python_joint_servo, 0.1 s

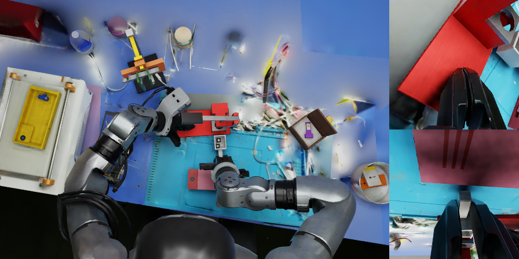R joints -59 -44 87 -28 -75 3 75, 208 -61 21, 44 5 -90, -10 100 1, 10. L joints -56 35 -44 22 -50 52 -35, 287 17 19, 5 -71 -70, -71 -52 48, 0. Camera 159 8 873, 14 0 -99, 4 -100 1
right.servo_j([-1.021, -0.773, 1.518, -0.483, -1.316, 0.046, 1.307])
right.gripper.move(0.010)
left.servo_j([-0.979, 0.611, -0.768, 0.383, -0.872, 0.916, -0.606])
left.gripper.move(0.000)

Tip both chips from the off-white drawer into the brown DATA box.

right.servo_j([-1.030, -0.850, 1.464, -0.612, -1.235, 0.074, 1.360])
right.gripper.move(0.000)
left.servo_j([-0.978, 0.609, -0.769, 0.382, -0.873, 0.926, -0.596])
